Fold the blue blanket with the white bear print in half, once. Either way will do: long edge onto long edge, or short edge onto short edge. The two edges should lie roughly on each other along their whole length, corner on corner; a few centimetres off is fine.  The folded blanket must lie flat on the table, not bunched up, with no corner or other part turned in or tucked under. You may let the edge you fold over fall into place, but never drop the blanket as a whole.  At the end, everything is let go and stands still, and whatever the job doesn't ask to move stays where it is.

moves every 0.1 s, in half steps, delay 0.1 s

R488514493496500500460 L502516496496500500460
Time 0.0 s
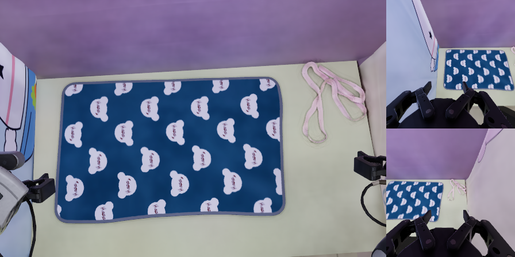C575 R594708293496588547600501507089e595662141 L417713280499589545600499505089e446660133

R477530488492500499460 L505530492492500499460
R457552479482500499460 L509556487484500499460
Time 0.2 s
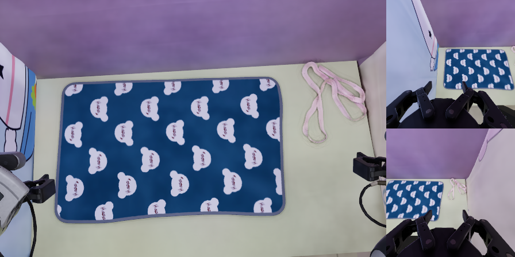C575 R592711291496589545600501508076e595661142 L418716279499591542600499505077e446659134

R448566476476500498462 L511568483478500500462
R432586469470494496472 L513590479470506502472
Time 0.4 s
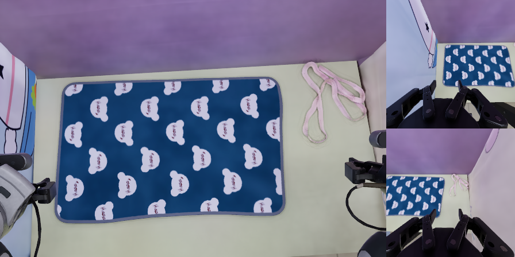C575 R587718288497593536600501508057e596659144 L419724277500594535600499505057e445656137

R424600465468488494481 L516600477468512504481
R421608460464474492490 L516608477466528506491
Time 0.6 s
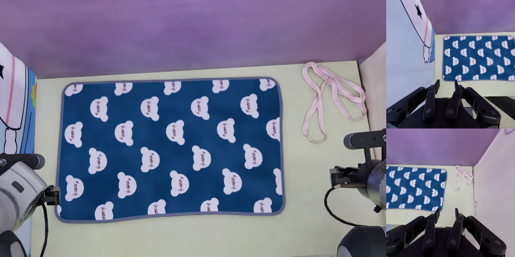C575 R579729284498597525599499513038e597654149 L421735274500597522600500500038e444651142

R424606465464462492500 L514608477466540506500
R428610469464450494500 L513608479466550502500
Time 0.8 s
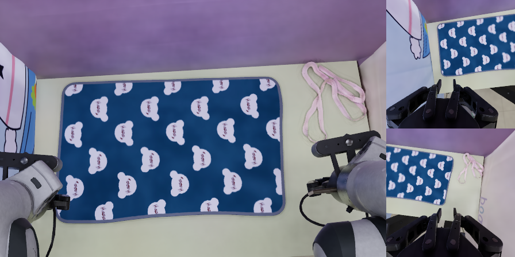C575 R571741279499599511596498527038e599647158 L422746270500600509599502485038e441645151

R430610471466442496500 L511608483468558500500
R434614471470436500500 L511606487474566496500
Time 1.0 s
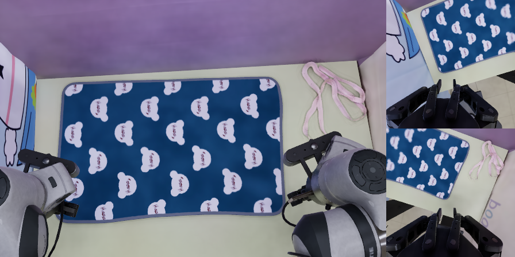C575 R564753275500600497588501548037e599640172 L424758268501600497593498463038e437639164

R436614476474434506500 L509608487476570494500
R447610480483432509500 L507600490485570491500
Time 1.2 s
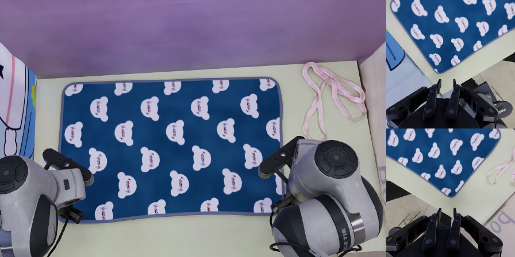C575 R557766272501599487572508569037e596635187 L425770266501599487580492440038e434635177

R457602485489430511500 L504592494491570489500
R469590490495434512500 L502578496497568488500
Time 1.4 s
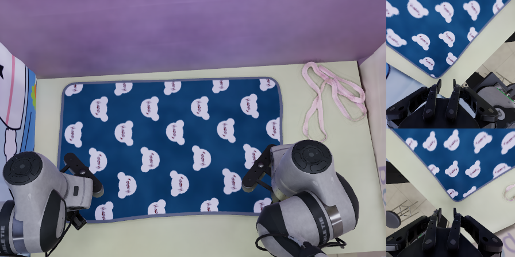C575 R553777270502599484550513585037e592633200 L426779265501599483560486421038e432633189

R476582492497438514500 L500572494499564488500
R484570497499444512500 L502558500501558488500
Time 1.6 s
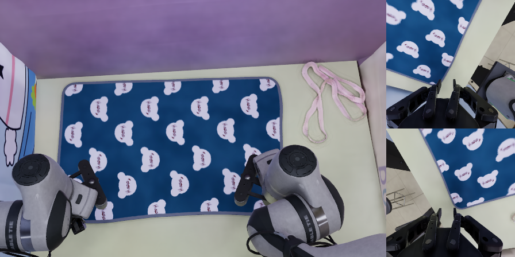C575 R550785269502598483527516595037e587633209 L426787265500598482538483409038e432633198

R490558497499450510500 L500548500501552490500
R494542500499462508500 L502534502503538492500
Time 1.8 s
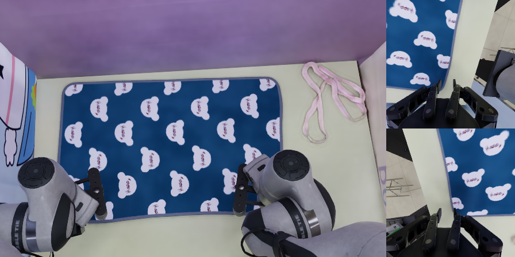C575 R549792268502598483508517598037e583634215 L426792264500598482518482403038e432634204

R496532502500472506500 L500526500500528494500
R500514504500486504500 L502514500500516496500
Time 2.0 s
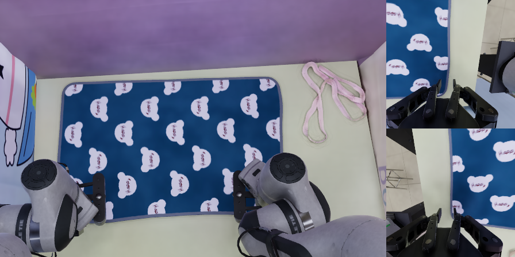C575 R549795268501598483496518598037e580635219 L426795264501598482507482402038e433634208

R500504502 L500504502
hold
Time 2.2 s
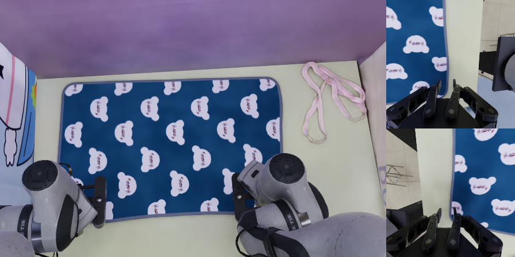C575 R549796269501598483495517598037e579635220 L426796265501598482505482402038e433635209

hold
hold
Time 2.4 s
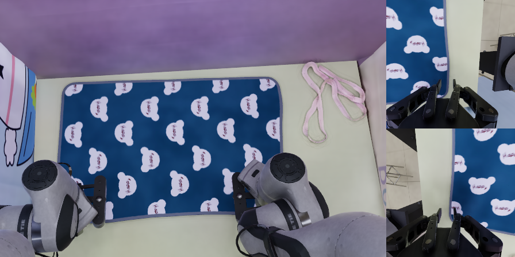C575 R549796269501598483495518598037e579635220 L426795265501598483505483402038e433635209

hold
R498516502 L502518498
R498534504 L502536496
R496544506 L500548496
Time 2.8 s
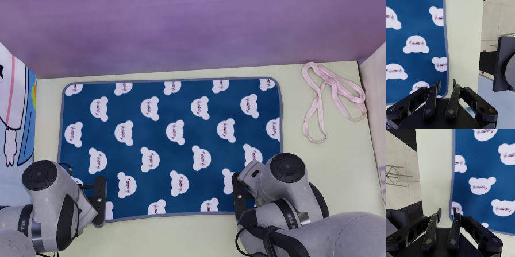C575 R549798269501598482495518598037e577636223 L426798264501598482505482402038e433636213

R493540508 L500544496
R494526506 L502530500
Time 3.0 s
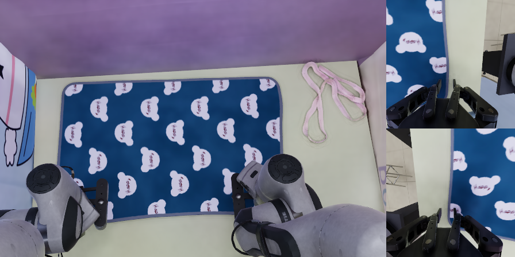C575 R549803269501598482495518598037e573638227 L426803263501598482505482402038e435637219

R496522506 L504522500
R498516504 L502514502
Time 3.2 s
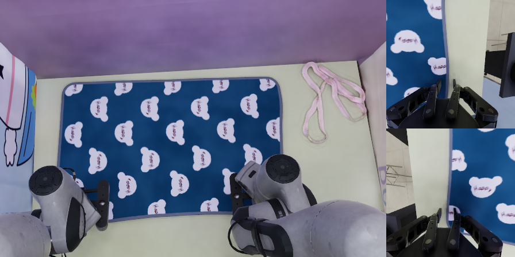C575 R548805270501598482495518598037e572639229 L426805263501598482505482402038e435638222

R500512502 L500512502
R500506502 L500508502
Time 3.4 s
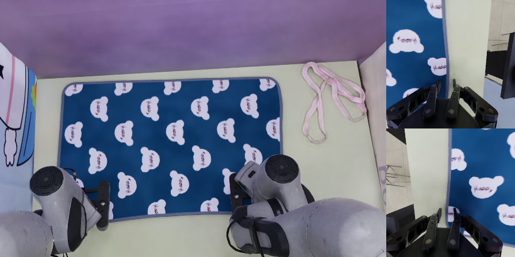C575 R548805270501598482495518598037e571639230 L426806263501598482505482402038e436638223

R500506502 L500506502
R500504502 L500506502
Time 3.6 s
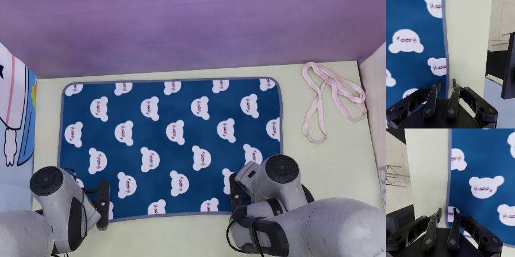C575 R548805270501598482495518598037e571640230 L426806263501598482505482402038e436639223

R500504502 L500506502
R500504502 L500506502
R500504502 L500504502
R500504502 L500504502
R500504502 L500504502
R500504502500500500462 L500506502500500500462
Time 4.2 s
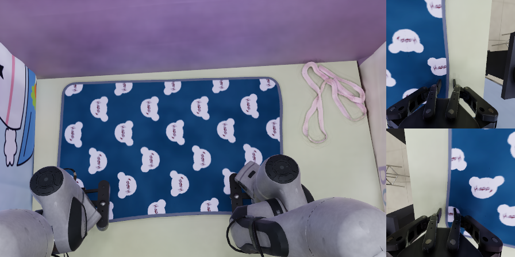C575 R548806270501598482495518598037e571640230 L426806263501598482505482402038e436639223

R500506502500500500462 L500506500500500500462
R500506498500500500466 L500508498500500500465
